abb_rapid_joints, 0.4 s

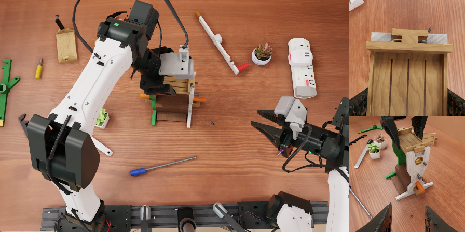R joints -21 53 46 -59 -64 -64, 214 -173 237, 50 76 -40, 84 -55 1, 29. L joints -23 111 100 -70 29 73, 342 25 175, -6 -50 -86, -99 12 -1, 61. Camera 27 19 880, 30 0 -95, -3 -100 -1
T_ROB_R: MoveAbsJ [-21.2,53.0,46.0,-58.5,-63.9,-63.7], vmax, fine, tool0;
T_ROB_R: g_MoveTo 28.9;
T_ROB_L: MoveAbsJ [-22.6,110.7,100.0,-70.2,29.0,73.2], vmax, fine, tool0;
T_ROB_L: g_MoveTo 61.5;

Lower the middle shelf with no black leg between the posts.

T_ROB_L: MoveAbsJ [-22.6,114.2,98.5,-70.8,25.8,73.1], vmax, fine, tool0;
T_ROB_L: g_MoveTo 20.5;
